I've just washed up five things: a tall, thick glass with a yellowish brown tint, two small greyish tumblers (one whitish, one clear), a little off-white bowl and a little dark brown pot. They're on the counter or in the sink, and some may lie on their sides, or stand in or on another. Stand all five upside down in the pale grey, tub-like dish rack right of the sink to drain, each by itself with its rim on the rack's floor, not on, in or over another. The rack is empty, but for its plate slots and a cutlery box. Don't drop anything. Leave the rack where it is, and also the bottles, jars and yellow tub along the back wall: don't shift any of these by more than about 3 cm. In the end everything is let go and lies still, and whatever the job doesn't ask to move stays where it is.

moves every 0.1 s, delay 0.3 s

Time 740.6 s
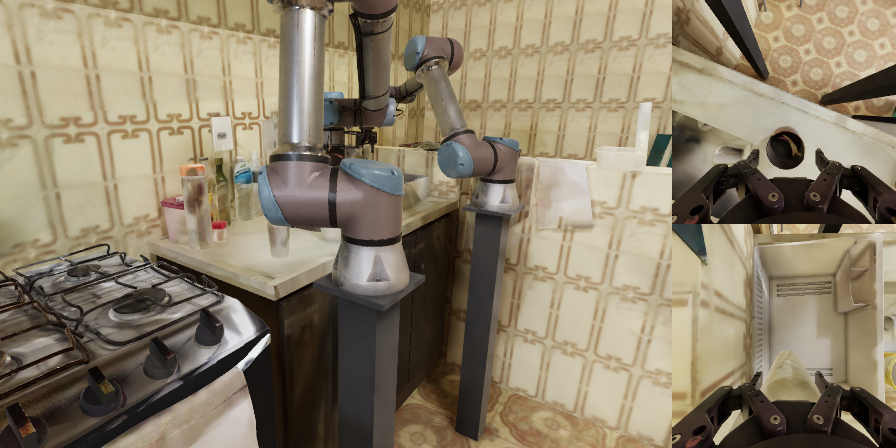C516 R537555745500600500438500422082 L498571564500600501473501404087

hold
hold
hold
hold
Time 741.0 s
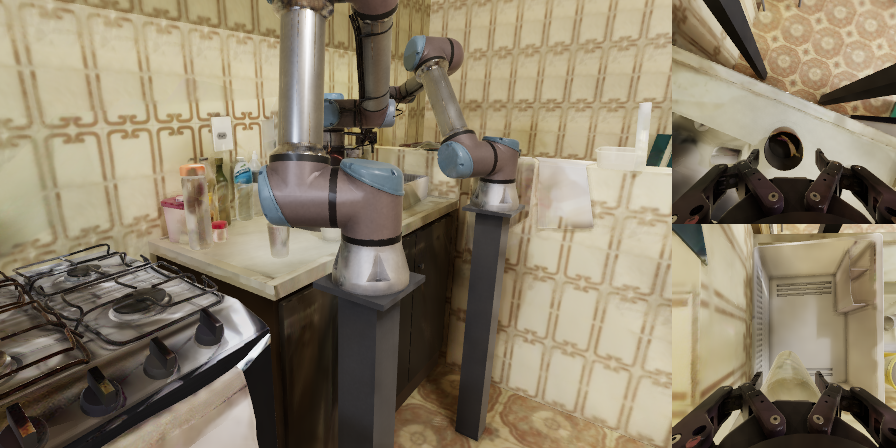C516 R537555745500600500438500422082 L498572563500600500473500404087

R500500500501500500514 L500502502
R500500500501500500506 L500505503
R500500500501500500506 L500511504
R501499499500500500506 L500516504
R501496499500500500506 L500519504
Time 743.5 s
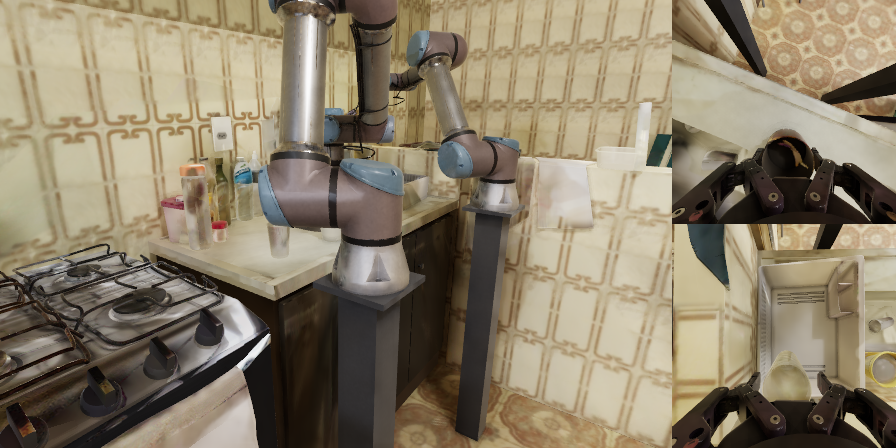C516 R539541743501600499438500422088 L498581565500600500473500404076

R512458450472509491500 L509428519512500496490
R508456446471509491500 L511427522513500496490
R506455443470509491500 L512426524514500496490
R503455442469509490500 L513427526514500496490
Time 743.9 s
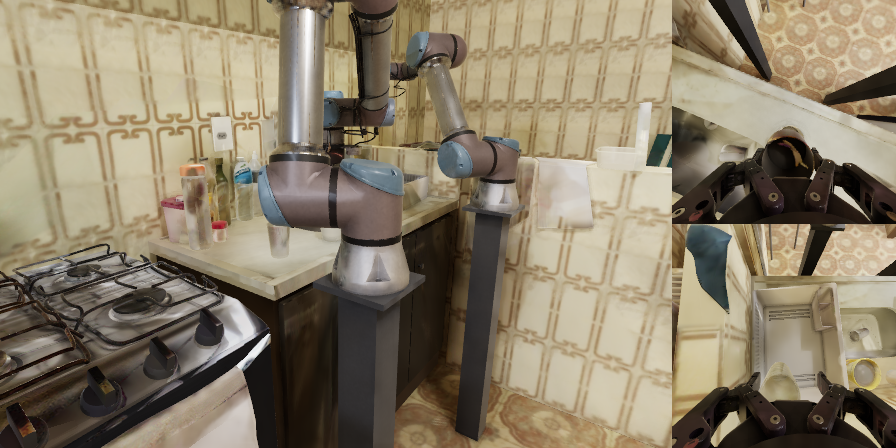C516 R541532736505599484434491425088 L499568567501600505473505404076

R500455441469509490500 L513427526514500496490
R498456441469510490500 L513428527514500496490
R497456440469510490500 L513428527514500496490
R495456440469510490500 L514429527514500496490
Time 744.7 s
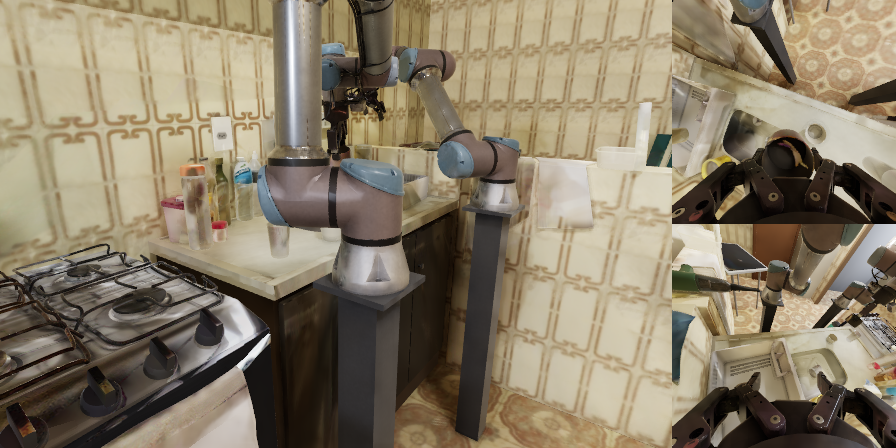C516 R542510709513576437421470447088 L504535579508596527474528408076

R491457442469509490500 L514430528514500495490
R490457442469510490500 L514430528514500496490
R489457442469510490500 L514430528514500496490
R489457442469510490500 L514431528514500496490
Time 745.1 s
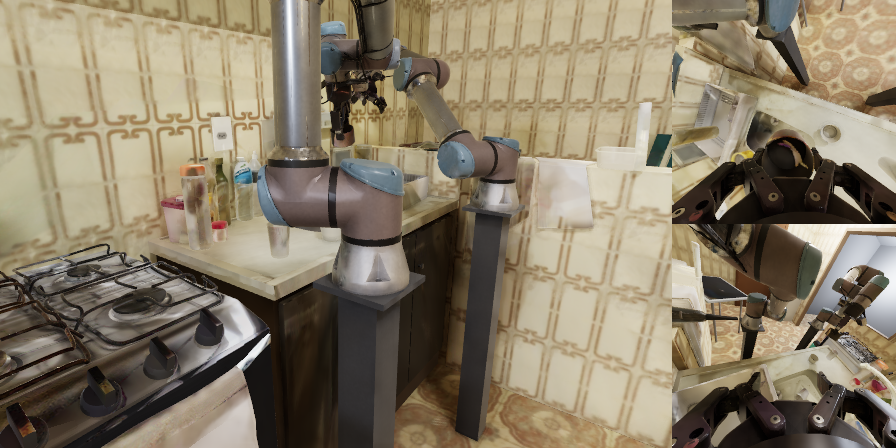C516 R541500694513557419414465462088 L507519586511592538475539411076

R488457442469510490500 L514431528514500496490
R488455442470509490500 L514431527514500496490
R488456442470509490500 L514431527514500496490
R487456442470509490500 L514431527514500496490
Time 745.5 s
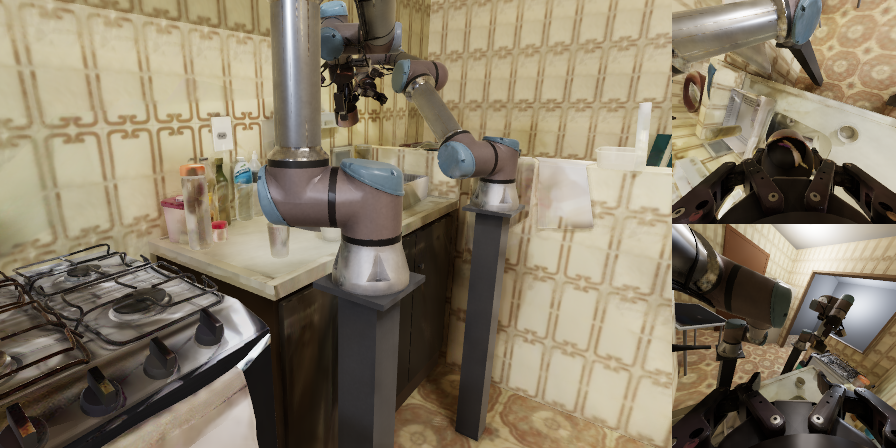C516 R538490680509533406409464479088 L510503593514587548477550416076

R487456442469510490500 L514431527514500496490
R486456442469510490500 L514432528514500496490
R486457443469510490500 L514433528513500496490
R486457443469510490500 L514433528513500496490
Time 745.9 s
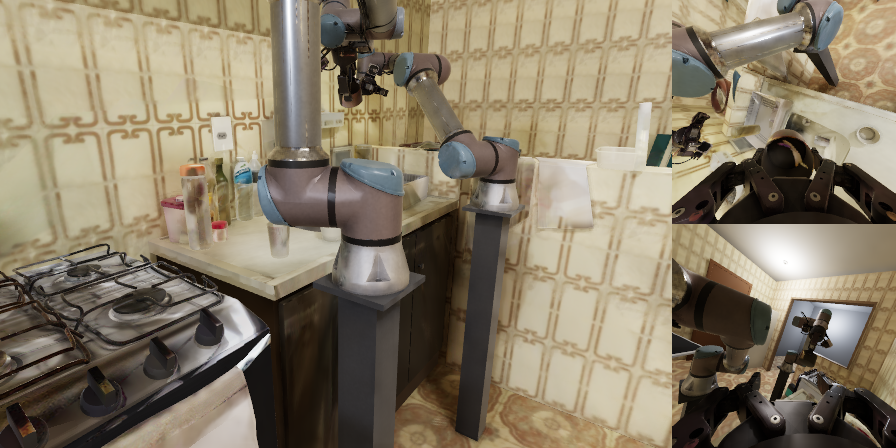C516 R535480666504508400405469494088 L514487599517580557478560423076

R486457443469510490500 L514433528513501496490
R486457443470510490500 L515433528513501496490
R485458444470510490500 L515433528513501496490
R485459446471509491500 L514435527513500496490
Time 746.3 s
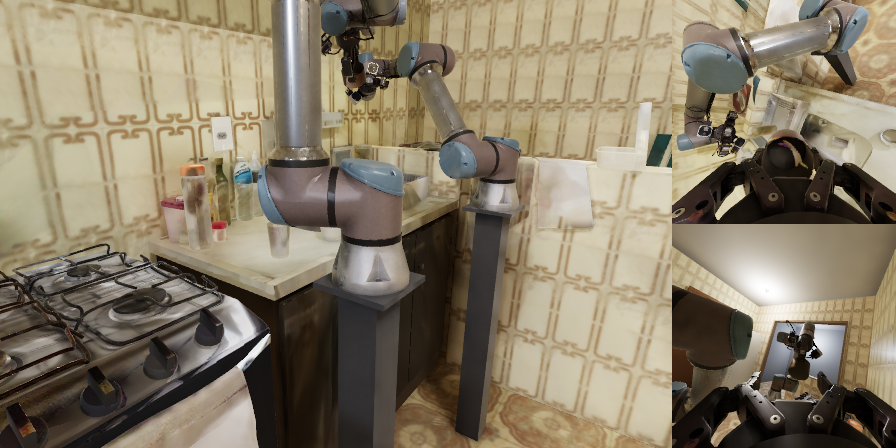C516 R533470654496485401403476507088 L516473605519574565480567429076

R486461447471509491500 L514437526513500496490
R488468456476507492500 L511448521511500497490
R490474465480506494500 L509457517509500497490
R493483477487504495500 L506471511506500498490
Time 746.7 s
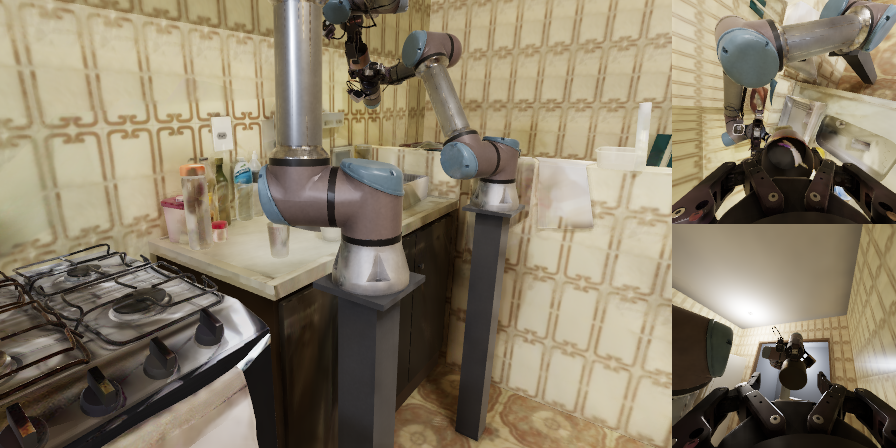C516 R529459638485459410403489521088 L520456613521565573482576438076

R496489486492503497500 L504481506503500499490
R497494493496502498500 L503489503
R499497497 L502493501
R499498499 L501496500
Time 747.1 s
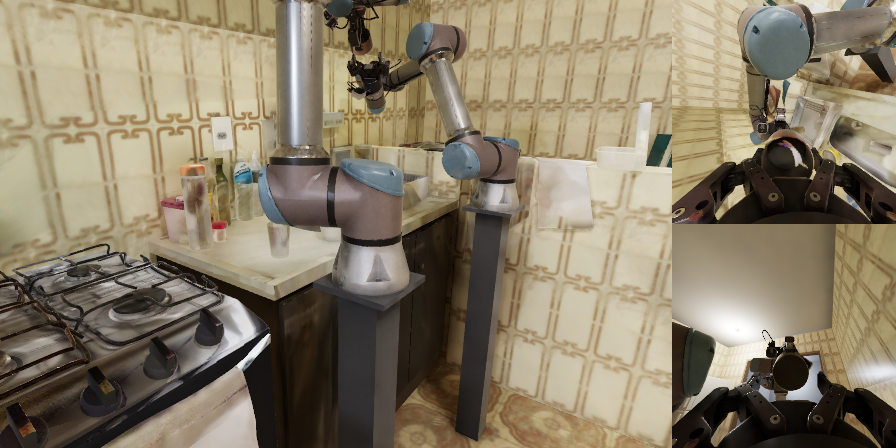C516 R527453630479445419404498527088 L522446617523559578484581443076

L501497500
L501498499
L500498499
L500499499
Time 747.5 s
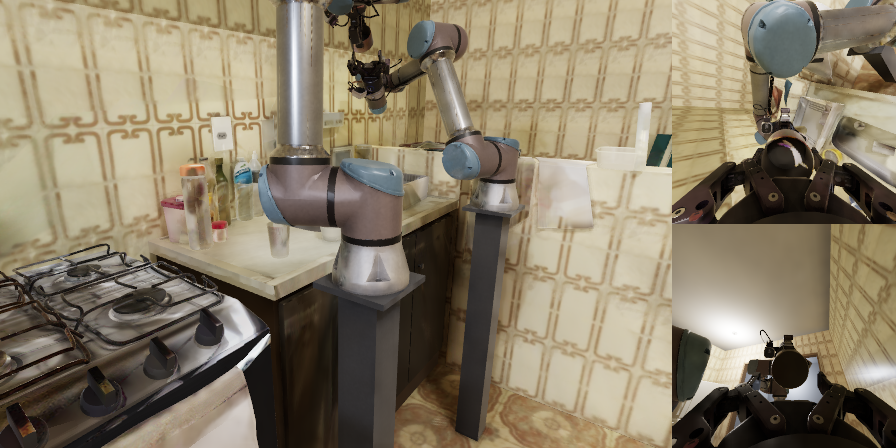C516 R526451628477443421404500528088 L523444618523558578484582444076

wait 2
R498498496
R497495492
R493489483500499501500
R490484475
R489480470
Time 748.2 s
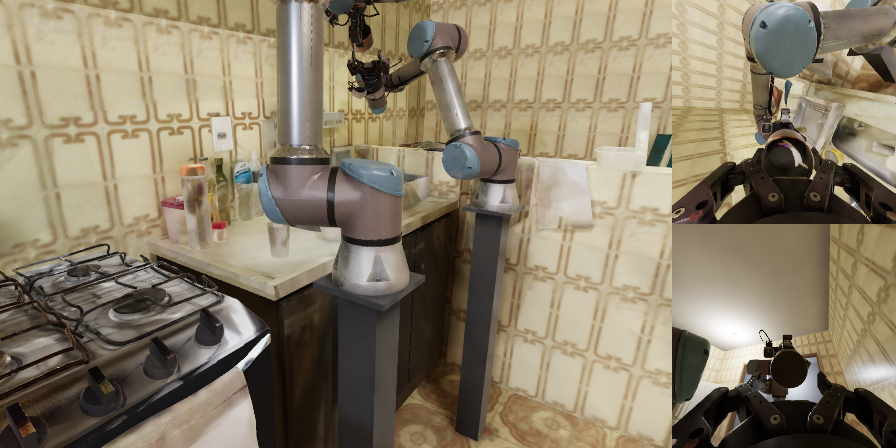C516 R526451628476443421404500529088 L523444618523558578484582444076

R489478468
R490479470
R492481474
R494486480
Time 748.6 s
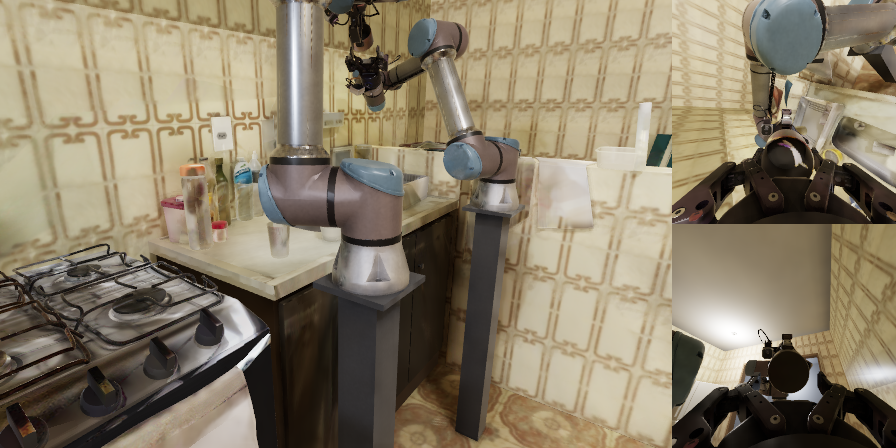C516 R524448623477443421404500528088 L523443618523558578484582444076

R496490485
R498494490500500500460
R499497494500500500460
R499498497500500500460
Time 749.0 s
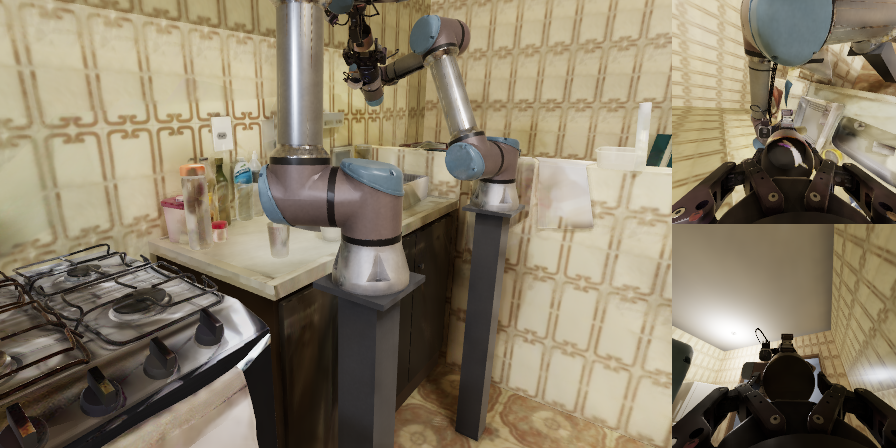C516 R522443617477443421404500528088 L523443618523558578484582444076

hold
R500500499500500500460
R500500499500500500460
R500500499500500500460
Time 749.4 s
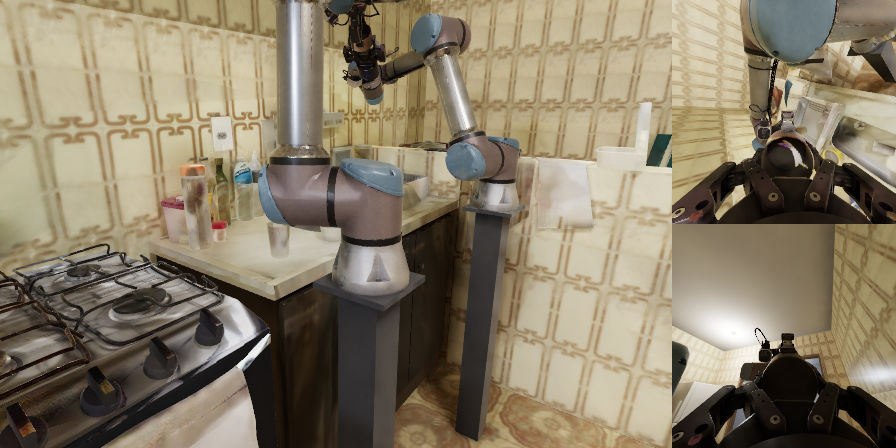C516 R521442615477443421404499528078 L523443618523558578484582444076

R500500499500500500460
hold
hold
hold
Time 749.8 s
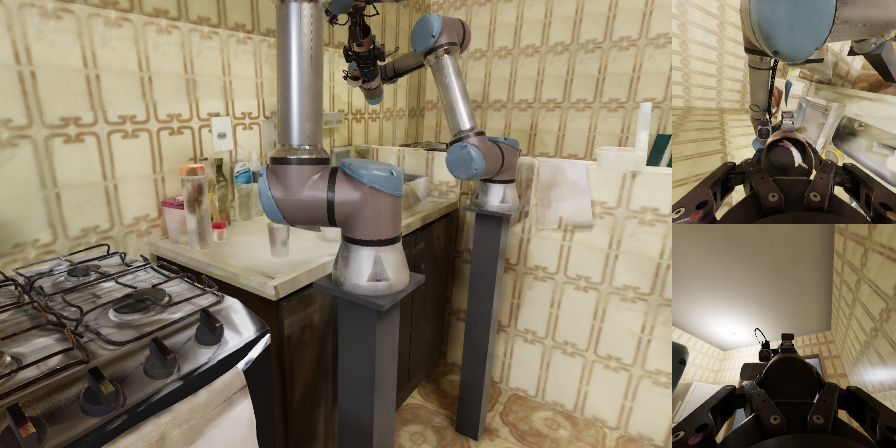C516 R521442615477443421404500528077 L523443618523558578484582444076

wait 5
L501501501500500500514
L501501501500500500512
L501501501500500500512
L501501501500500500512
L500501501500500500511
L500501500
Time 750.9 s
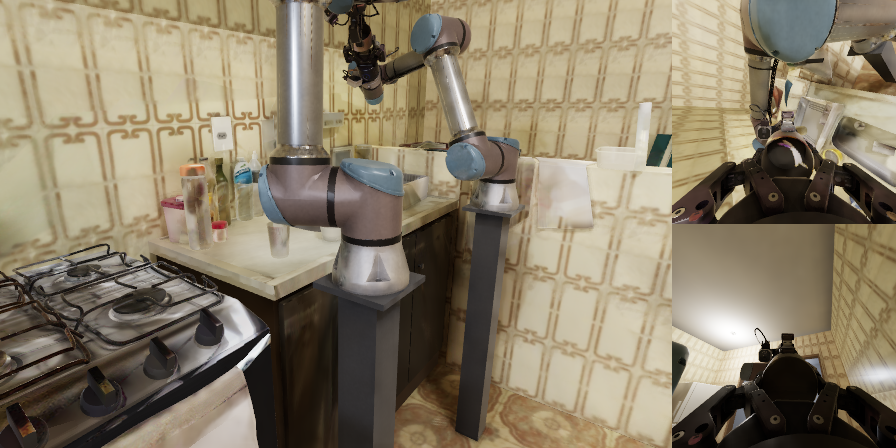C516 R521442615477443421404500528077 L523443618523558578484582444076

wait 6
L499495495
L497491489
L493478475
L489465462
L488462459
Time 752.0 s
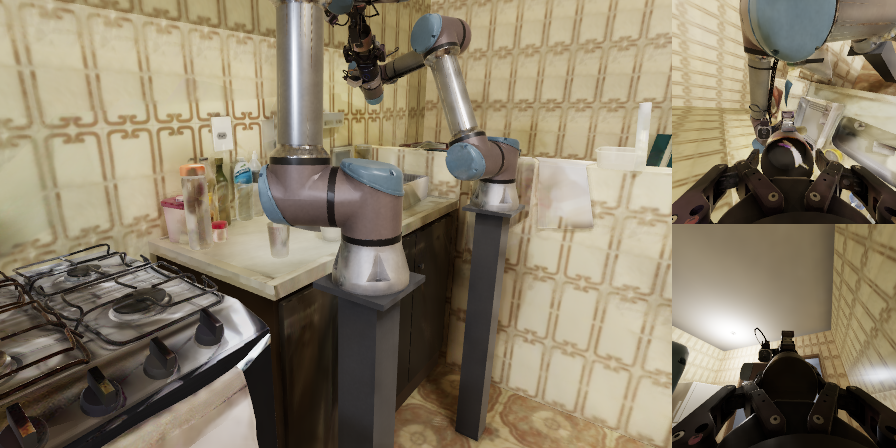C516 R521442615477443421404500528077 L523443618523558578484582444087

L488461459
L491470469
L494479479
L496487488
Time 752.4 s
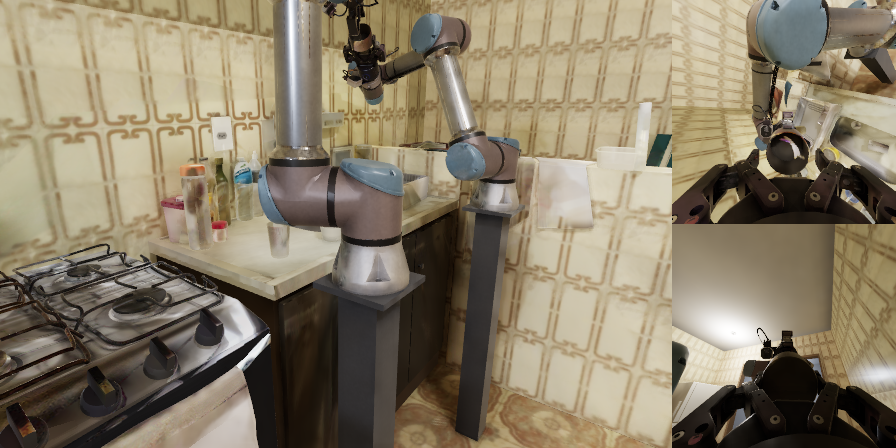C516 R521442615477443421404500528077 L521437611523558578484581444087

L498492494
L499495497
L499497498
hold
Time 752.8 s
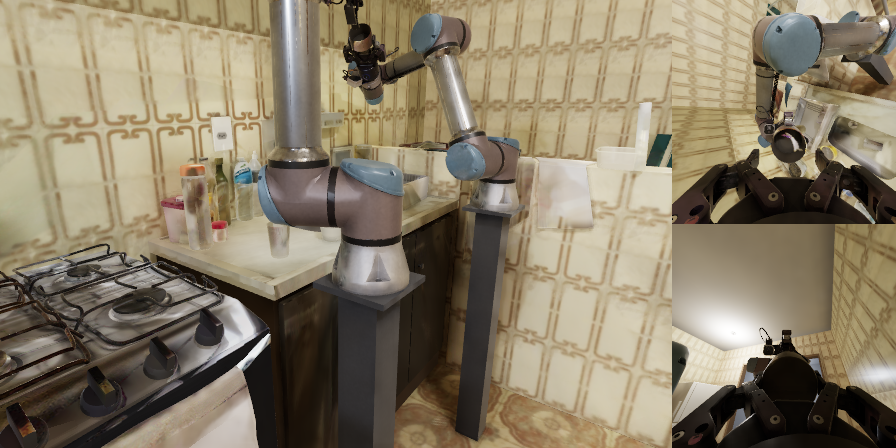C516 R521442615477443421404500528077 L519432605523558578484581444087

hold
hold
hold
hold
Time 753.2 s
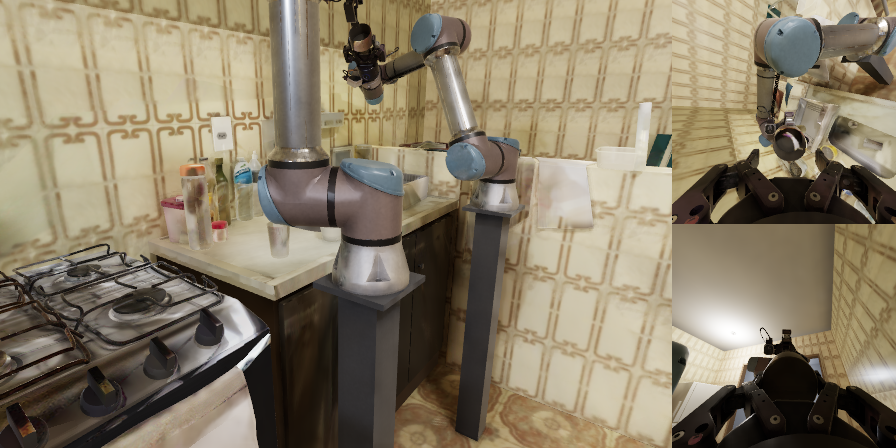C516 R521442615477443421404500528077 L519431604523558578484582444087

R501501500
R503503499501498501490
R507507497503497501490
R512512495505495502490
R517518493507493502490
R523524492510491502490
R527531491513489502490
R530538491516487502490
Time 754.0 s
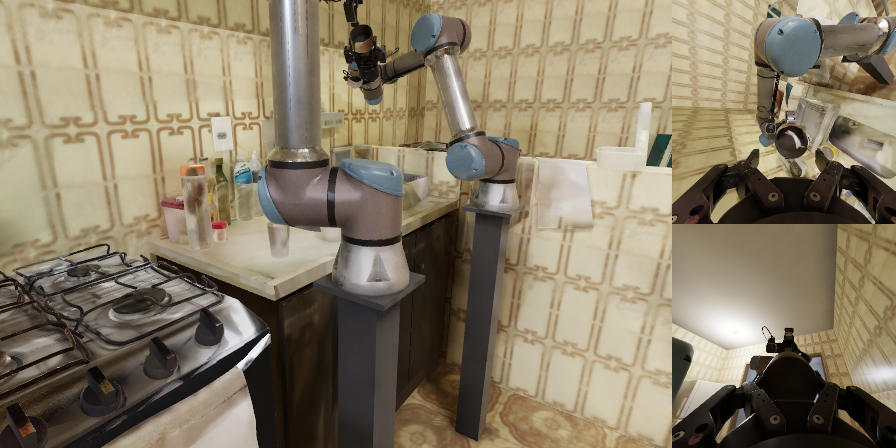C516 R523443614480444420403498526077 L519431604523557579484582445087

R533546492519486502490
R534553494522485501490
R535560498525484500490
R534567502528484499490
